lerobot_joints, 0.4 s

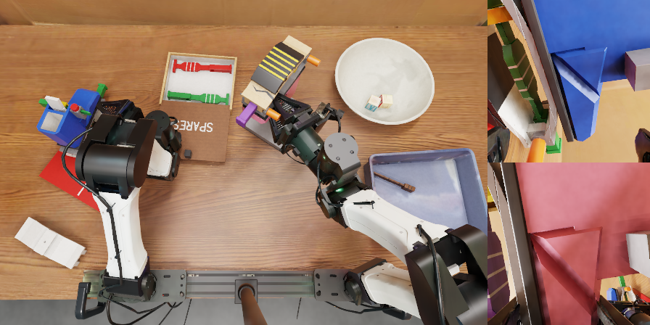R joints 24 84 27 54 -11 101, 368 -47 229, 81 58 -3, -14 14 -98, 45. L joints -7 133 45 85 -75 -82, 403 363 93, 38 92 -3, 18 -5 98, 78. Camera 55 23 816, 30 -1 -95, 0 -100 1
{"right_j1.pos": 24.3, "right_j2.pos": 84.2, "right_j3.pos": 27.0, "right_j4.pos": 54.4, "right_j5.pos": -11.2, "right_j6.pos": 100.7, "right_grip.pos": 46, "left_j1.pos": -7.2, "left_j2.pos": 132.6, "left_j3.pos": 44.5, "left_j4.pos": 85.1, "left_j5.pos": -74.8, "left_j6.pos": -82.0, "left_grip.pos": 80}

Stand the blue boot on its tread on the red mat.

{"right_j1.pos": 24.3, "right_j2.pos": 84.2, "right_j3.pos": 27.0, "right_j4.pos": 54.4, "right_j5.pos": -11.2, "right_j6.pos": 100.7, "right_grip.pos": 0, "left_j1.pos": -7.4, "left_j2.pos": 132.2, "left_j3.pos": 44.2, "left_j4.pos": 85.0, "left_j5.pos": -74.9, "left_j6.pos": -82.3, "left_grip.pos": 81}
